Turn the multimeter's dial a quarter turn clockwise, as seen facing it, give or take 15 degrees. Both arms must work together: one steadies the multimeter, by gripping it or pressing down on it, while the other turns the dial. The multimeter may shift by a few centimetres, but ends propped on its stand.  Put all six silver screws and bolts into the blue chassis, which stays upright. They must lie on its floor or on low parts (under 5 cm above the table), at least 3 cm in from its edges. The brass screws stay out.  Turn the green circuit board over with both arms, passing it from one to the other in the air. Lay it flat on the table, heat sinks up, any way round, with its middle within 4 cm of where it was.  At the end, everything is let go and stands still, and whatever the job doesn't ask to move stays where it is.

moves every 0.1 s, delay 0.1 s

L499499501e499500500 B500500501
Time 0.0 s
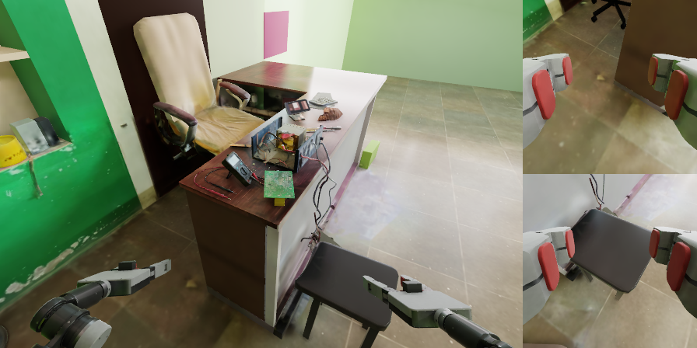C536 R603693366499566575600501501105e609631229 L402696382502569573600497501105e396629246 E500536

R498503497 L491497502501502503500e493499499
R498503496 L489492505503505505500e487499498
R497504496 L486489507504507507500e482498497
R497504497 L483484510506509510500e477496497
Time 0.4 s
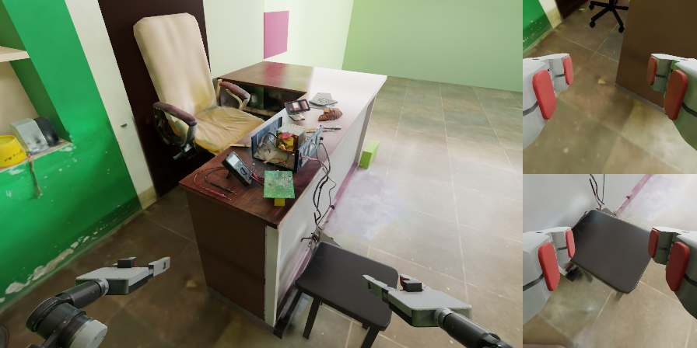C536 R603693367499566575600501501106e609631229 L401693384503566575600501495105e392629246 E500536

R498504497 L482480511507512512500e472494496
R498502498 L482477511508514514500e468492497
R499501498 L483472511509515515500e464489497
L485469509509517517500e461485497
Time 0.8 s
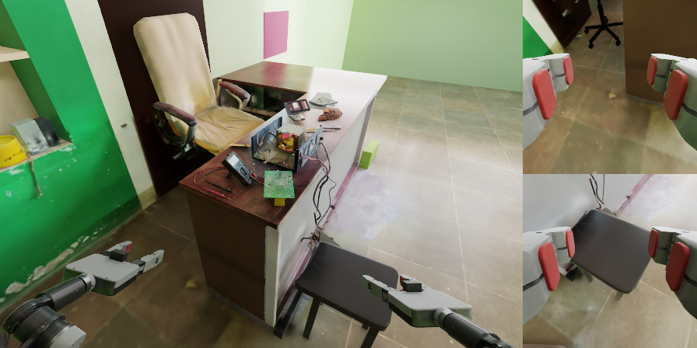C536 R603693366499566575600501501106e609631229 L396683389507558581595521477105e380626245 E500536

L489466508510519519500e459481498
L493463506511521520500e458476498
L497462503512522521500e457471498
L501460499512522522500e458467499
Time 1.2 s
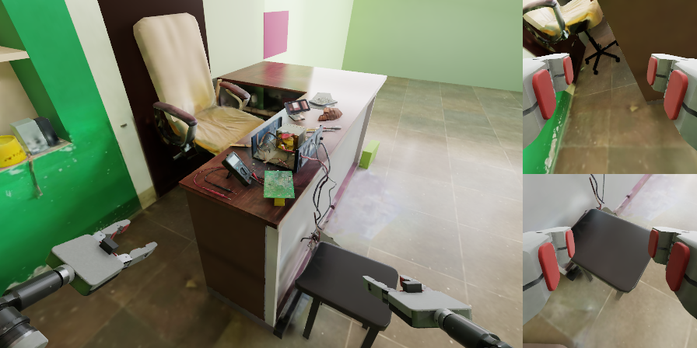C536 R603693366499566575600501501106e609631229 L395667393519547586573551456105e363617244 E500536

L507459495512524522500e460462501
L511460491513524522500e462457502
L516460486513524521500e465452503
L521463481514525522500e470449505
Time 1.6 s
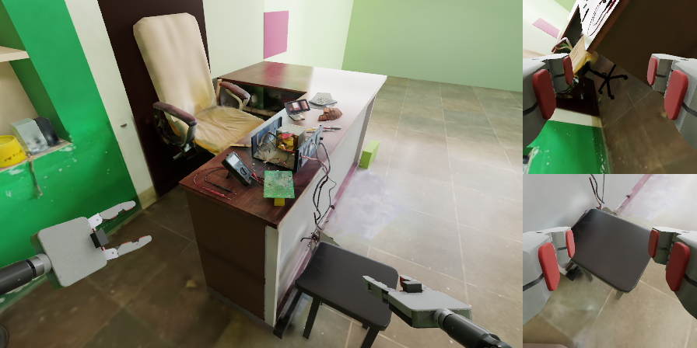C536 R603693366499566575600501501106e609631229 L401649390538538584534579449105e347601245 E500536

L524465477514525522500e476448506
L524467475513524520500e480442509
L527469473513523517500e486442511
L527470471514523518500e492442511
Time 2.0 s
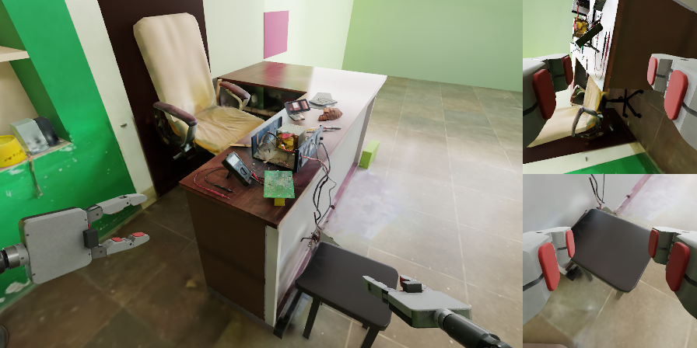C536 R603693366499566575600501501106e609631229 L413633379557535574489593465105e337578247 E500536

L527472469513522516500e498442512
L527475469513521516500e504443514
L526477471513520514500e510445515
L525476473513518512500e515448515
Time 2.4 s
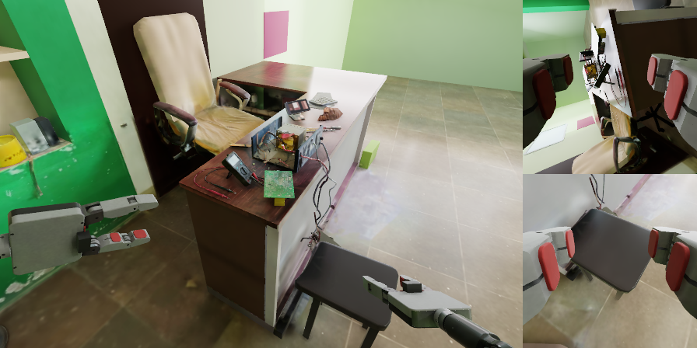C536 R603693366499566575600501501106e609631229 L426621366571535560460592493105e337555253 E500536

L524482473512516512500e519451515
L523481475512516510500e522456515
L522483478511515508500e524462515
L522485480511513508500e526465514
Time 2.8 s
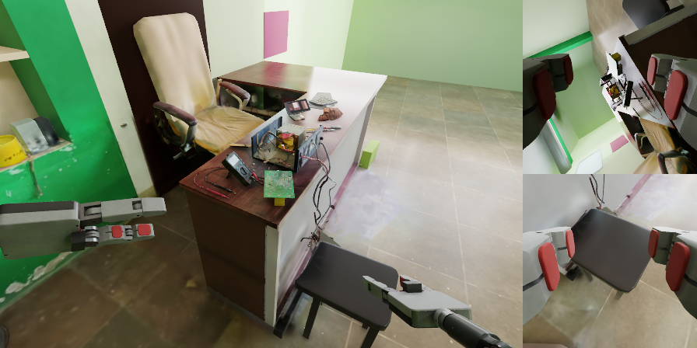C536 R603693366499566575600501501106e609631229 L437611355580536548449583523105e345535259 E500536

L520487483510511507500e526469512
L517489485509510507500e526473512
L516491488509509506500e524478510
L514493490508507505500e522483509
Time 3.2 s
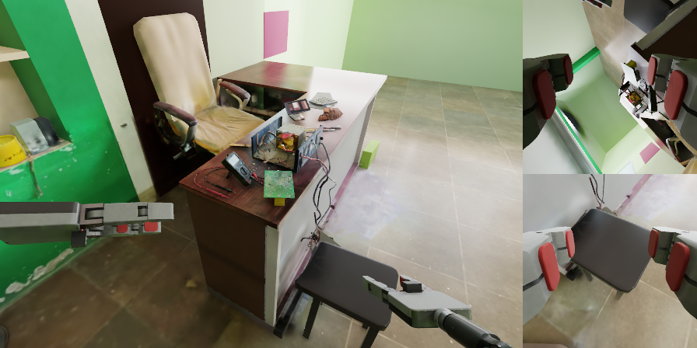C536 R603693366499566575600501501106e609631229 L445604348584536541448573544105e355523264 E500536

L512495491506506504500e520486508
L510496493504505503500e516490507
L507498495503503502500e512493505
L504499497502502501500e507496503
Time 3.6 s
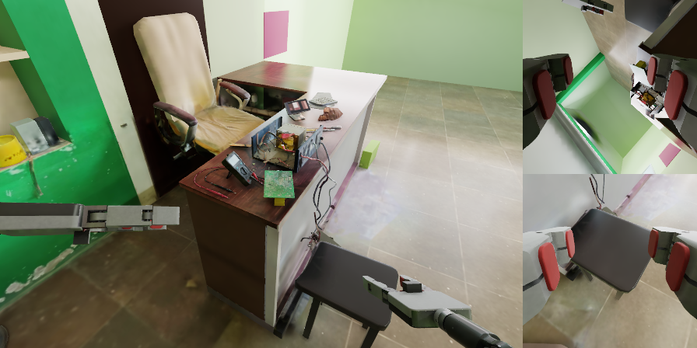C536 R603693366499566575600501501106e609631229 L449601345585536537448566555105e362518267 E500536

L502501498e503499502
L502502498
L502502499
L502501498
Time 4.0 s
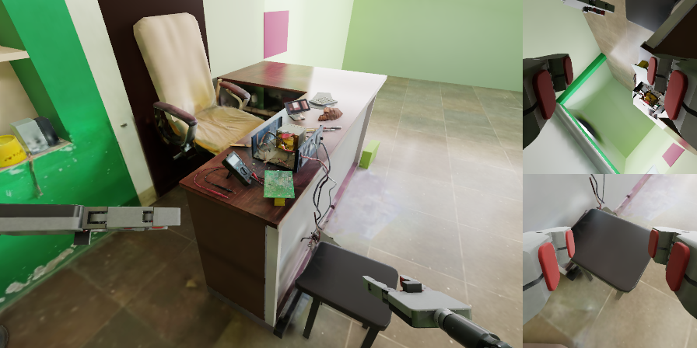C536 R603693366499566575600501501106e609631229 L450600345586536537449565556105e364517267 E500536

hold
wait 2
R495497500501498501500 L499500502500501502500
R490494499502496501500 L498500503500501503500
R489493498502496501500 L497500503500501503500
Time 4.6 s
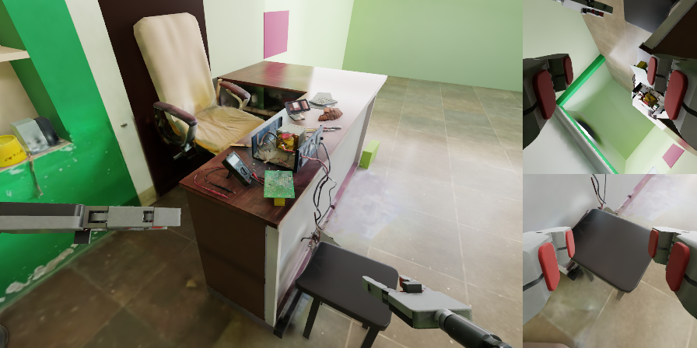C536 R601693366497566575600502502106e610631228 L450601345585538536448564556105e365516268 E500536

R489493497502496502500e527495497 L497500503500501503500
R489492498502496502500e532493498 L498501503500501504500
R490493498502495500500 L498501503500500504500
R490493498502496501500 L498500503500500503500
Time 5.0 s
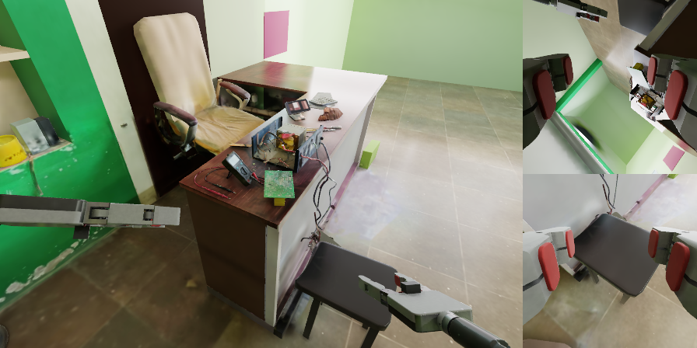C536 R597689365491563577600504509106e619629226 L448601346584542535445562556105e368515268 E500536

R490494498501496502500 L498500503500501503500
R490494498502496501500e518494500 L497500503500501503500
R490493498502496501500e517494498 L497500503500501503500
R489494497502496501500 L498500503500501504500
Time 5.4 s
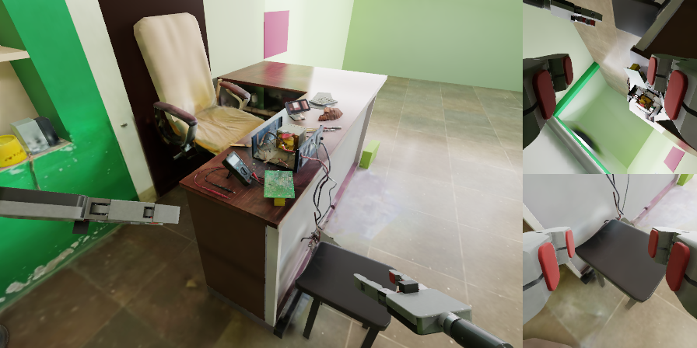C536 R592686364484561578599506515106e624627225 L447601348582546535443559557105e370513268 E500536

R490492498502496501500 L498501503500501504500
R489493498502496502500e514494500 L498500503500501503500
R489493499502496502500 L497500503500501503500
R490493497502495501500 L497501503500501503500
